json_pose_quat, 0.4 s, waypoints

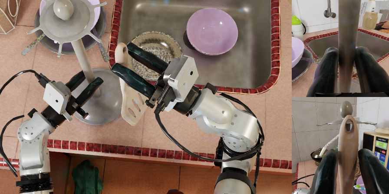R 317 -59 356, 70 68 19, 70 -71 -3, 24. L 394 11 127, 55 -83 -1, -83 -55 1, 19. Camera 72 -28 933, 29 -8 -95, -26 -97 0
{"right": {"position": [0.317, -0.059, 0.356], "rotation": [0.301, -0.592, -0.231, -0.711], "gripper": 0.024}, "left": {"position": [0.394, 0.011, 0.127], "rotation": [0.335, 0.627, -0.335, 0.618], "gripper": 0.019}}

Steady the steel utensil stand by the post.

{"right": {"position": [0.318, -0.045, 0.355], "rotation": [0.265, -0.607, -0.201, -0.722], "gripper": 0.000}, "left": {"rotation": [0.336, 0.628, -0.335, 0.617], "gripper": 0.000}}
